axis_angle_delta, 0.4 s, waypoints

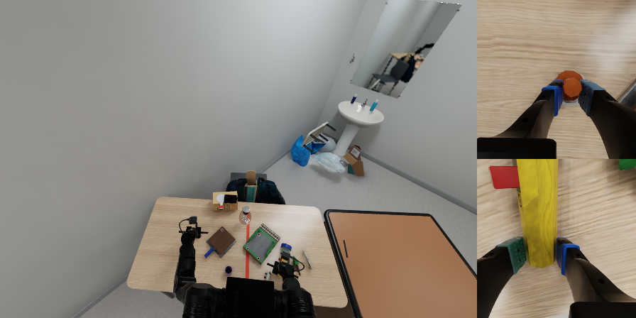R 199 -202 18, 10 -3 -99, -35 -94 0, 30. L 392 301 74, 52 1 -85, 1 -100 -1, 17. Camera -75 47 1195, 70 1 -72, 4 -100 2

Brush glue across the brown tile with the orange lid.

right gripper: 0.0
left position: -0.5 0.2 0.4; rotation: -0.42 0.82 0.38 1.2; gripper: 0.0
